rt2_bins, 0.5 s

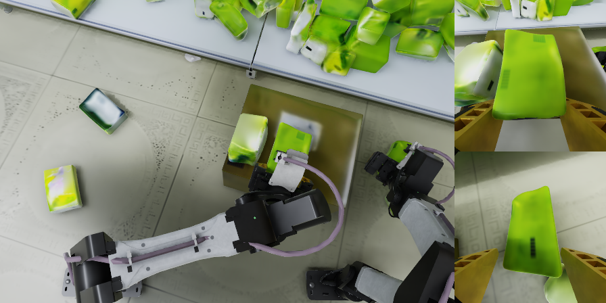R 297 -466 52, 51 -33 -79, -55 -83 0, 94. L 241 -128 210, 71 -24 -66, -32 -95 0, 69. Camera 64 -10 891, 32 1 -95, 1 -100 0

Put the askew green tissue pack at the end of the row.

0 128 128 125 128 128 128 0 129 129 127 128 128 129 175
